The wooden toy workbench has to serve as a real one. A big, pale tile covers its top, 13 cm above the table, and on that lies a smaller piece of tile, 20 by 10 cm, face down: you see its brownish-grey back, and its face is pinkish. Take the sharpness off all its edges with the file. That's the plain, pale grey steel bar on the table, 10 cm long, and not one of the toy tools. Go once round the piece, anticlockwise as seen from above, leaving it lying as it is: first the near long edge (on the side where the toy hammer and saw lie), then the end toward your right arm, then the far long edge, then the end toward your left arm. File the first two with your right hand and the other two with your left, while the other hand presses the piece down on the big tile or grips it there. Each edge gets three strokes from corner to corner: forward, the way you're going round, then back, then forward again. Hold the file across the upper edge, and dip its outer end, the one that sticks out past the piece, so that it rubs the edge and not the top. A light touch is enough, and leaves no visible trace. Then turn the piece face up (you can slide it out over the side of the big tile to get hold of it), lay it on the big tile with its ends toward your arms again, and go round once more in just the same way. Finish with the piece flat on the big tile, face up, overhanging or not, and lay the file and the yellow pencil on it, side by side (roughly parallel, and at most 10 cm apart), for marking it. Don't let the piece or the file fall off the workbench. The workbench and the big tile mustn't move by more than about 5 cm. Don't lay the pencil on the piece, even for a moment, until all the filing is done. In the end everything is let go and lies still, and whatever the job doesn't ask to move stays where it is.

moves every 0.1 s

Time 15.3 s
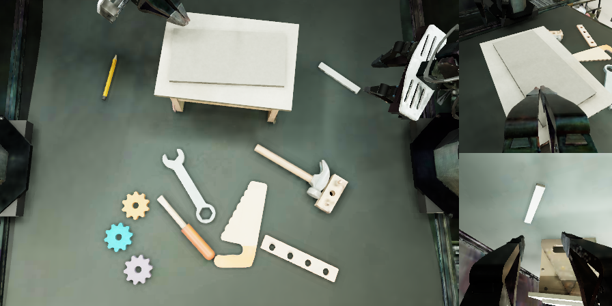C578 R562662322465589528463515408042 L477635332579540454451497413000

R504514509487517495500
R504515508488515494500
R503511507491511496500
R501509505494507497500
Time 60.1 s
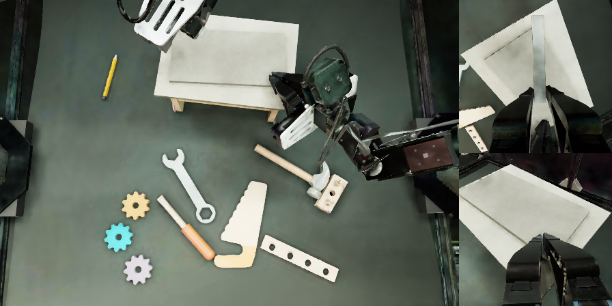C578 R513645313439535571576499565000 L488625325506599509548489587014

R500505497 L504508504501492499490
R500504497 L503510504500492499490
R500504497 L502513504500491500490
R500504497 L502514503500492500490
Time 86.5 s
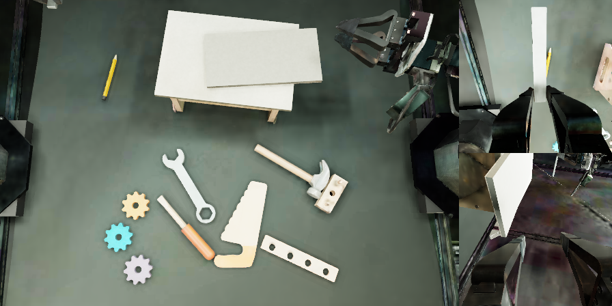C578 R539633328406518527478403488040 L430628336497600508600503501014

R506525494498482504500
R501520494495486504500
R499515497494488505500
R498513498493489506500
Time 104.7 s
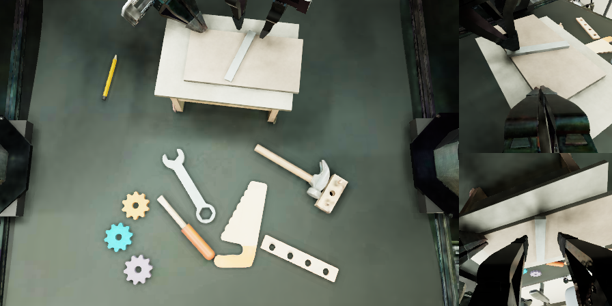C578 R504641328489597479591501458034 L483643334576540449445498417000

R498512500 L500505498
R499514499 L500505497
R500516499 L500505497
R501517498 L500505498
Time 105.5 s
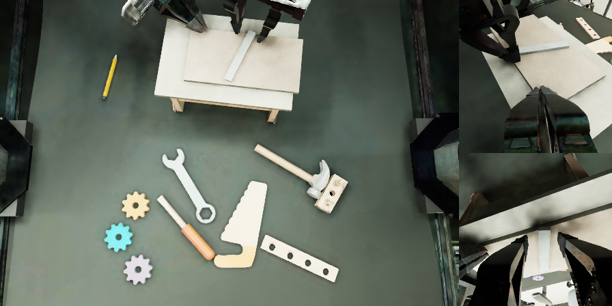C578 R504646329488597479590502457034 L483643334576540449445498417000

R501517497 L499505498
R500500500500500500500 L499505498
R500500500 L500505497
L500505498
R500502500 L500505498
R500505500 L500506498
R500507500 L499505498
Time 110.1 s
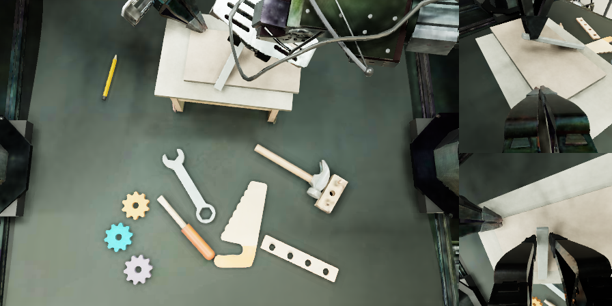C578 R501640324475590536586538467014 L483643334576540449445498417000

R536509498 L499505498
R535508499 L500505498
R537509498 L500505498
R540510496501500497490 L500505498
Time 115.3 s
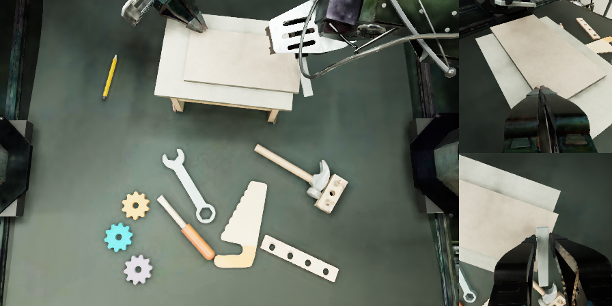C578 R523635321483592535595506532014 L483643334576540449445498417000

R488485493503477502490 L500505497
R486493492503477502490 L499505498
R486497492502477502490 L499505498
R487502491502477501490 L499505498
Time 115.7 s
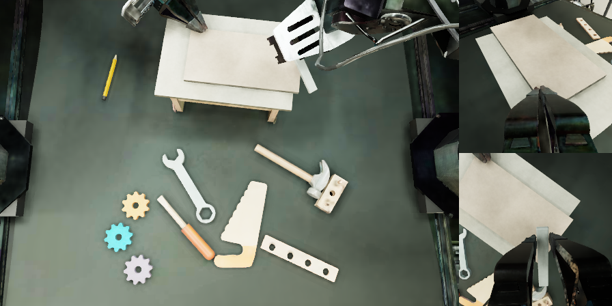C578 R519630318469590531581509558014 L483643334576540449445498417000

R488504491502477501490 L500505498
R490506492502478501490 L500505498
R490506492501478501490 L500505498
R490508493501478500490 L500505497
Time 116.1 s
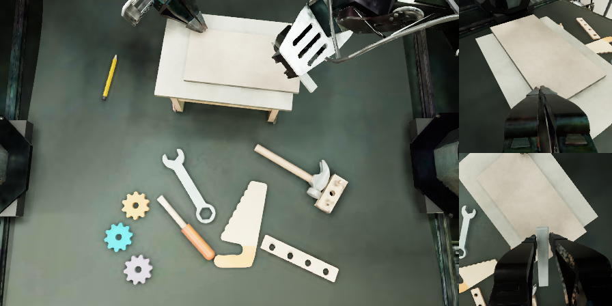C578 R515628314458588523561509579014 L483643334576540449445498417000

R489508492501478501490 L500505497
R489510492501478501490 L499505498
R490510492501480501490 L499505498
R493511495500487500490 L500505497
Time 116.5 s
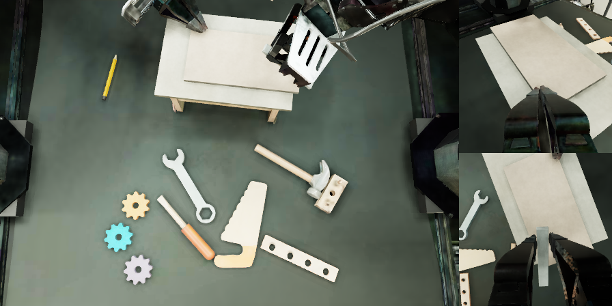C578 R512628311450586513538508592014 L483643334576540449445498417000

R495514496499490499490 L500505497
R496517496499491499490 L500505498
R495519497500491499490 L499505498
R495521497500491498490 L500505498
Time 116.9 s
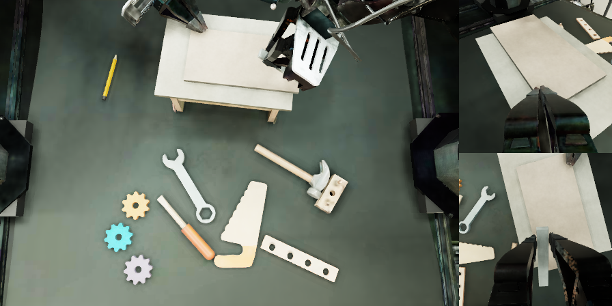C578 R511628309447584508527508596014 L483643334576540449445498417000

R495521497499491498490 L500505497
R498518498499495498490 L500505497
R499516500498498497490 L499505498
R500514500499500497490 L500505498
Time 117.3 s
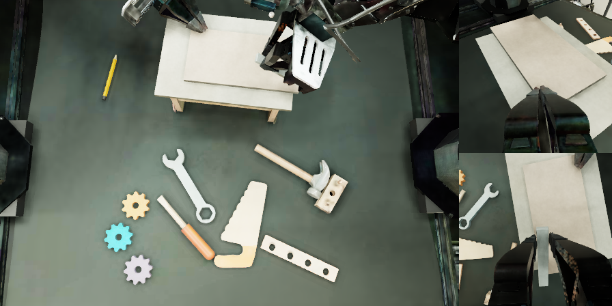C578 R510630309446584505521508597014 L483643334576540449445498417000

R500514501499500497490 L500505498
R500514501499500497490 L499505498
R500513500 L500505498
R500511500 L500505498
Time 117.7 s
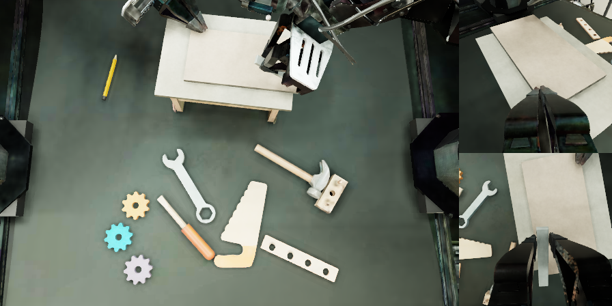C578 R510632309448585505521508597014 L483643334576540449445498417000

R500506500 L500505497
R500504500 L500505497
R500502500 L500505498
L499505498
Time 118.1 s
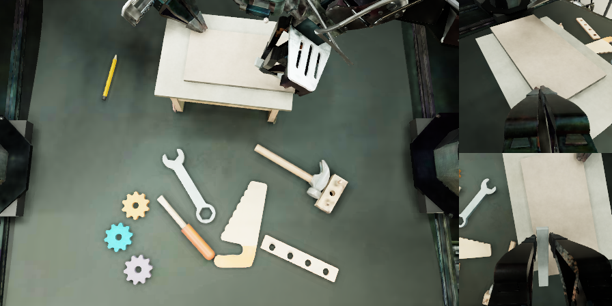C578 R510633309448586504521508597014 L483643334576540449445498417000

L500505497
L500505498
L500505497
R499513501 L500506497
R497526501501501498490 L500505497
R498522507 L500505497
R500510511 L499505498
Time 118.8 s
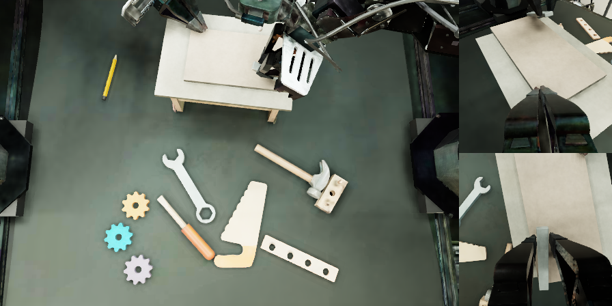C578 R509639310449586505523507597014 L483643334576540449445498417000

R503504520501499500490 L499505498
R504500528 L500505497
R504497536501501502490 L500505498
R503495538 L499505498
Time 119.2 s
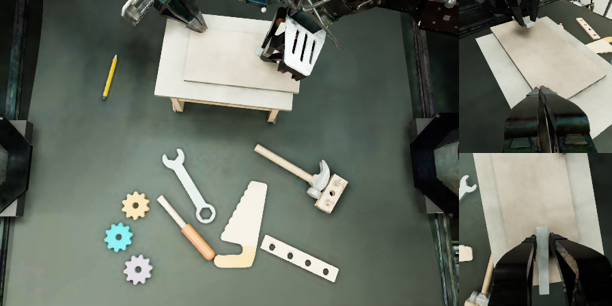C578 R511641319450586505522507597014 L483643334576540449445498417000

R503494537 L499505498
R502493534 L499505498
R500493527 L500505497
R499493521 L500505497
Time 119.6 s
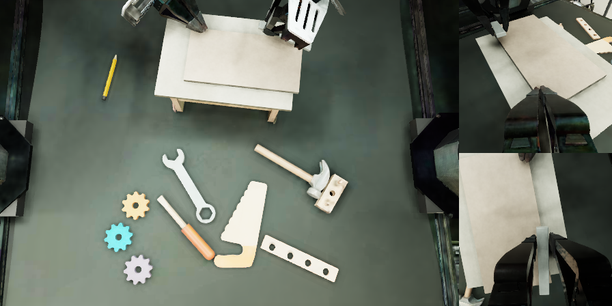C578 R512641330450586505523507597014 L483643334576540449445498417000

R497493506501500503490 L500505497
R495493493501500503490 L500505498
R493494479501499504490 L500504498
R493496467501498504490 L500505498
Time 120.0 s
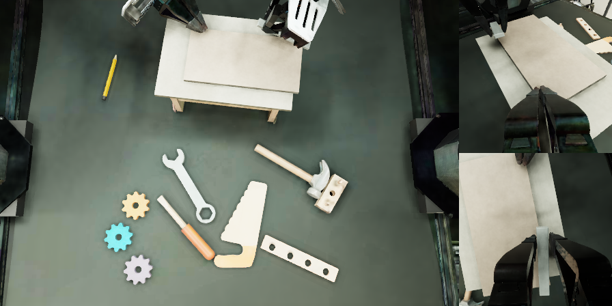C578 R512641329448585506523507597014 L483643334576540449445498417000

R492496458502498504490 L500505498
R492496455502499504490 L499505498
R495496468501499503490 L499505498
R496496471502499503490 L500505498
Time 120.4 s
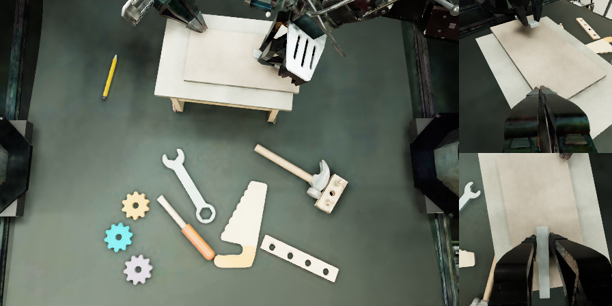C578 R510641316445583507523507597014 L483643334576540449445498417000

R497497472502500503490 L500504499
R495496470502499503490 L500505498
R495497472501498502490 L500505497
R498497492 L499505498
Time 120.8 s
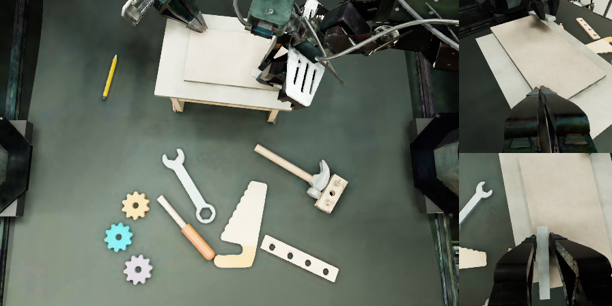C578 R509641308443582508523507597014 L483643334576540449445498417000

R501497507 L499505498
R503498522501499502490 L500505497
R505498532 L500505497
R505499539500501502490 L500505498
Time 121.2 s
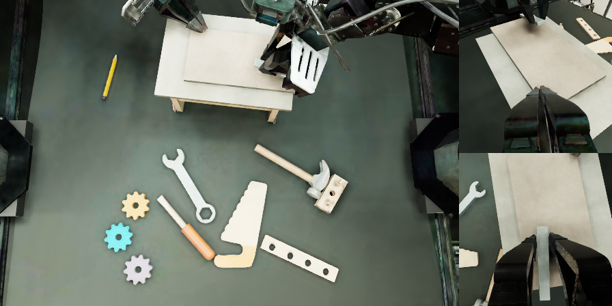C578 R511641315442581507521506598014 L483643334576540449445498417000

R504497543500501503490 L499505498
R501496533500501503490 L499505498
R501495530500501503490 L499505498
R500493531 L500505498
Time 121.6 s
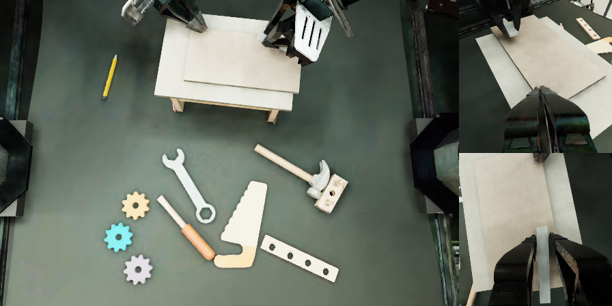C578 R512642326441580507521507597014 L483643334576540449445498417000

R500494530 L500504499
R501494528 L500504499
R492481508501496498490 L500504498
R485470493501492494490 L500504498
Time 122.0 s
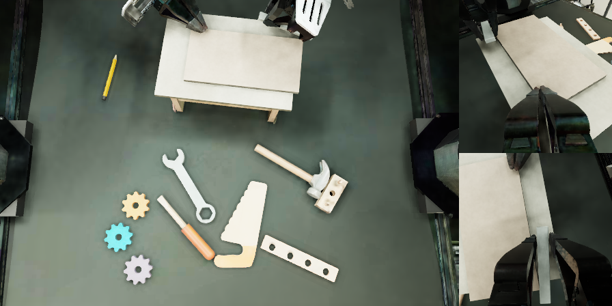C578 R512640333442582506521507598014 L483643334576539449445498417000

R486474490502492495490 L500505498
R483486483502489493490 L500504498
R480495480501488490490 L500504499
R475499475501485488490 L500504498
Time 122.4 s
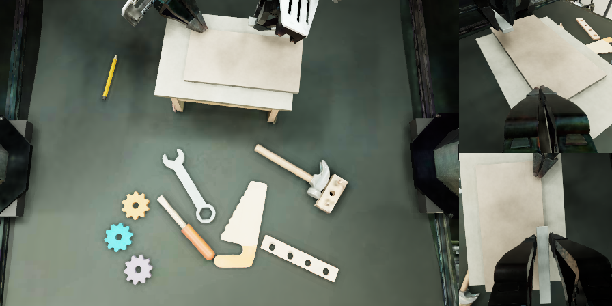C578 R507637328452588500508504600014 L483643334576539449445498417000

R474500474501484487490 L500504498
R477509477501486488490 L500504498
R480517479502488490490 L500504498
R487516487501493495490 L500504498
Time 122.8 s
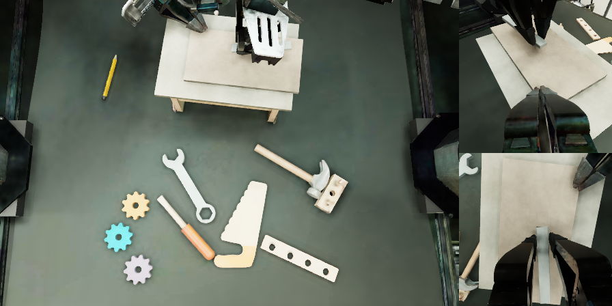C578 R502643320466594494493504600014 L483643334576539449445498417000

R492510494501496499490 L499504499
R495504499 L500504498
R497503500 L500504498
R499502499501499501521 L498493499501493496514
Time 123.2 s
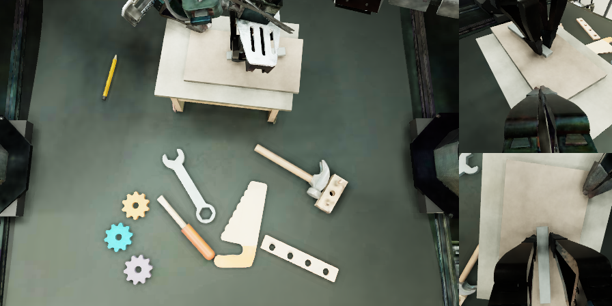C578 R500646319466594494492503600016 L483644334577539450446498416001

R500500498500499500521 L496482500503486492506
R500484498500499500516 L495477500505482490500
R500468498 L497473501505480488500
R502467497499503508500 L500475501506478489505
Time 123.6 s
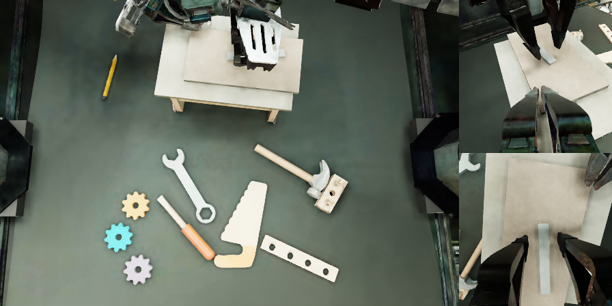C578 R501643319467594493491504600033 L482640333589534469464509407003

R506472495498507517500 L502480498506478491505
R510478495498511521496 L504484495508478493506
R512482496498512521500 L505486493508479494500
R512484494499512521495 L506488493509479497505
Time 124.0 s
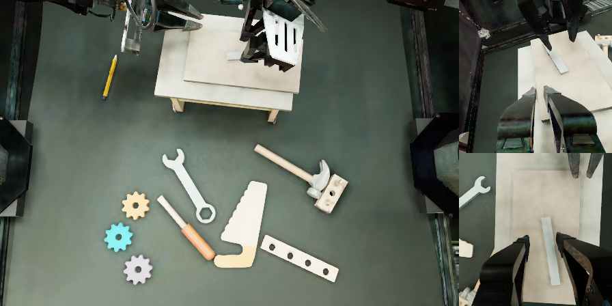C578 R503638317447585495503507600030 L483637331595530497490522403009

R513485493499512521500 L506490493509478499500
R512486493500513520495 L506492491508479503506
R512488494500514519500 L506494491507479505505
R512490494501514519495 L506496490504480509507
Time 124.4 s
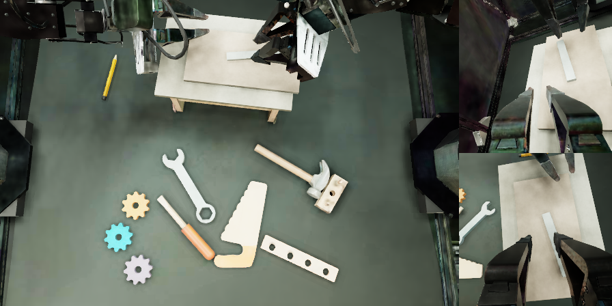C578 R507634316429570505518511598024 L486635328591534524511536407015

R511492492501514519500 L507497488500482512505
R511493490501515518495 L507497487494485515508
R511495489501515517500 L510494487489487515506
R511498489502516515494 L511494488485492514507
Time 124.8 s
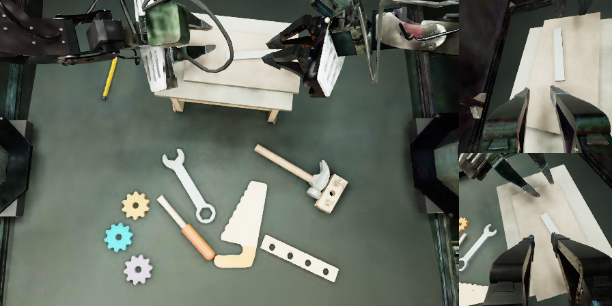C578 R510632314418553521533515593018 L489636323577554535518534408024

R512500488502518514500 L511493489484496512505
R512502487503518513493 L512497488480499510506
R512503486505518511495 L513500488477501508500
R513504486507519506495 L515509491476503507505
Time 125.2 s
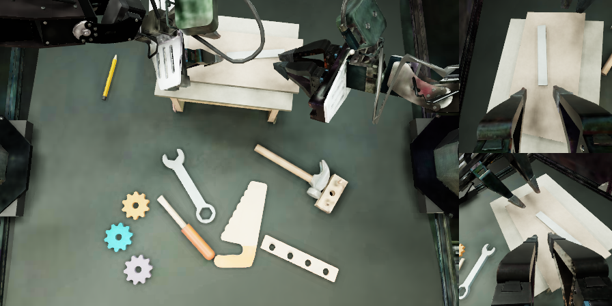C578 R514632311418539542552518583009 L492636318568571520513515402031

R514506487507520503500 L516514496477503506500
R514511488507520498500 L512509499485501503500
R513513490508521495500 L507499501493500500500
R507518495507517492494 L505494501
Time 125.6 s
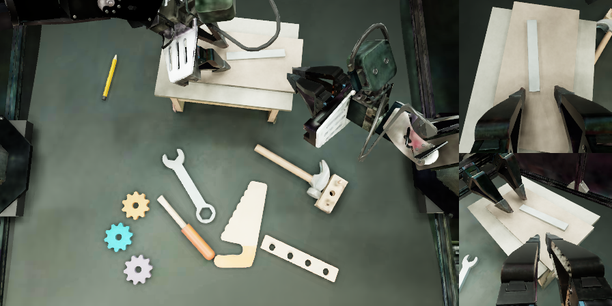C578 R519636309433536565572510569003 L495640317564577506511499401033

R500518499506512491494 L504493502
R498517502505509492500 L503494504
R496511500504505494500 L503493503
R494508497503501497500 L503495502
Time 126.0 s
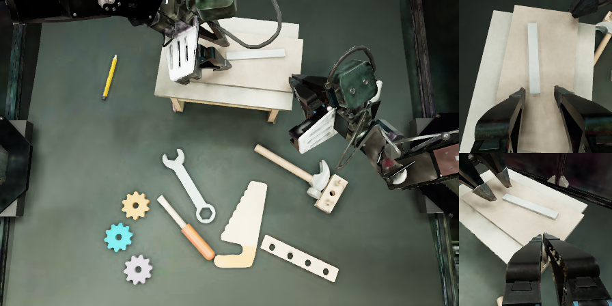C578 R521642310444537574580499560000 L495639318565576506511498401033

R495508497 L502496502
R495507497 L501497501
R495505496
R496505497
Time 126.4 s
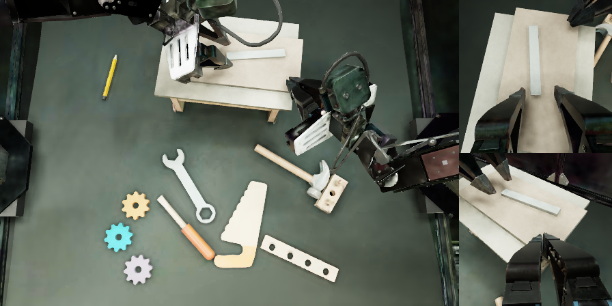C578 R520645310445537575580498560000 L495639318565576506511498401033

R497507497
R498508497
R498507497
R499506497
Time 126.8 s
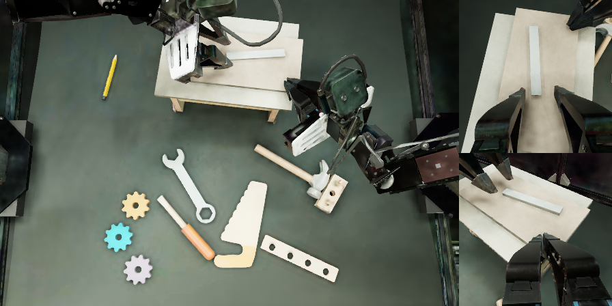C578 R519645310444536575580499560000 L495639318565576506511498401033

R499505496
R500505497
R500505496
R500505497
R500504497
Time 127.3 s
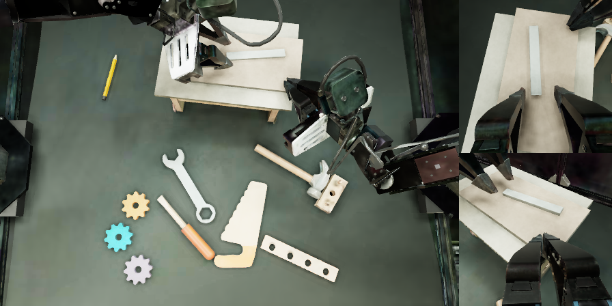C578 R519645310444535575580499560000 L496639318565576506511498401033

R500504497
R500504497
R500504497
R500504497 L501502501
R500504497 L502505502
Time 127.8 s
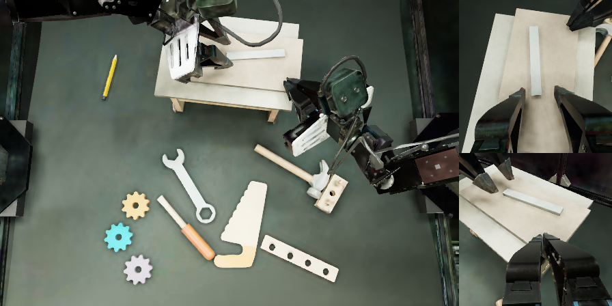C578 R519645310444535575580499560000 L496639318565575506511499401033

R500504497 L503507504
R500504497 L502510503
R500504497 L501510502
R500504497 L500511501
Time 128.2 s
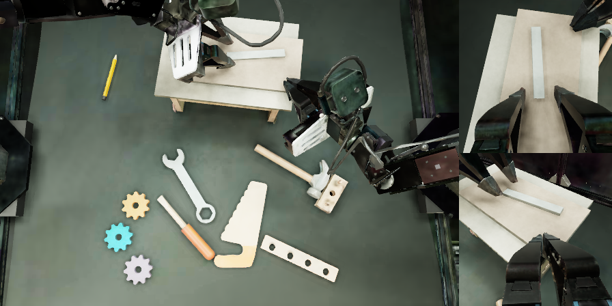C578 R519645310444535575580499560000 L497640319566575506511499401033

R500504497 L499514501
R500504497 L498516500
R500504497 L497517500
R500504497 L496517499
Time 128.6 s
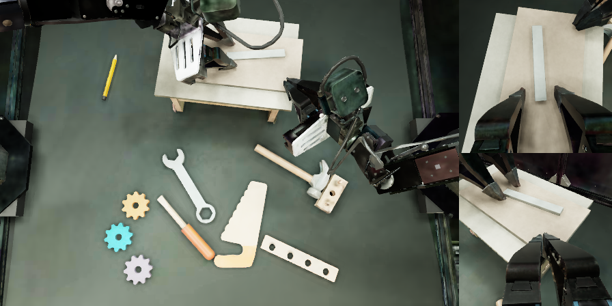C578 R519645310444535575580499560000 L497642319567574507510499401033

R500504497 L496517499
R500504497 L500500500500500500500
R500504497 L500500500
R500504497
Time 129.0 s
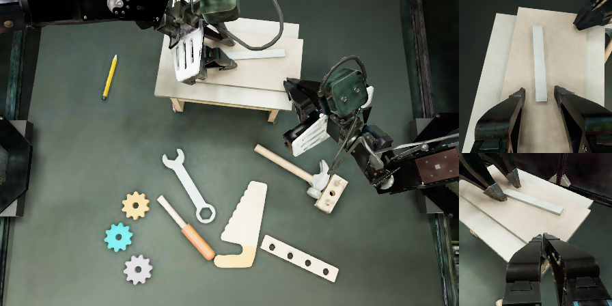C578 R519645310444535575580499560000 L497643320567574507510500401033

R500504497
R500504497 L499505500
R500503497 L500506500
R500504497 L500506500499499500466
R500504497 L499506500500500500466
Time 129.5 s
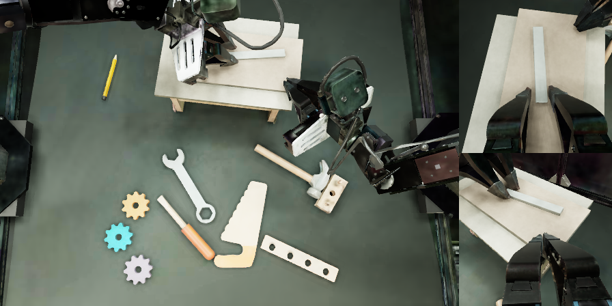C578 R519645310444535575580499560000 L498643320568573507511500401017

R500504497 L498506499500500501480
R500504497 L498507498499500501486
R500504497 L497507498499500501487
R500504497 L497507499499500501487
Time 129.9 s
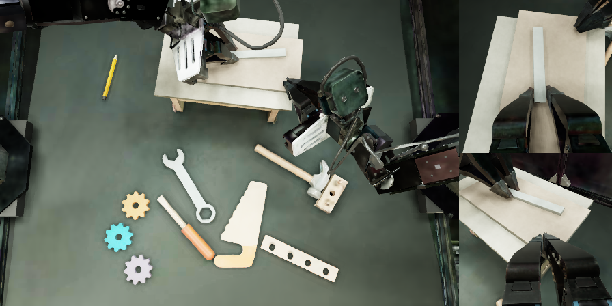C578 R519645310444535575580499560000 L498643320568573507510500401014

R500504497 L497492499
R500504497 L498477498
R500504497 L499479499
R500504497 L501482501
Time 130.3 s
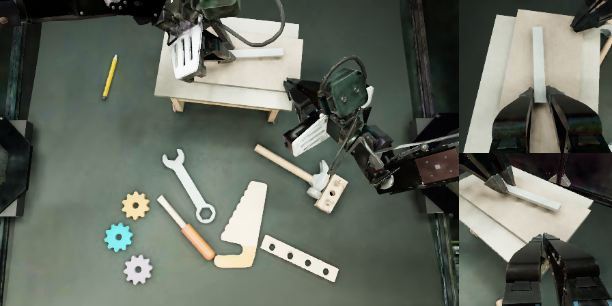C578 R519645310444535575580499560000 L497640319566575506510499401014

R500504497 L502487502
R500504497 L502488501
R500504497 L503488501
R500504497 L502489501
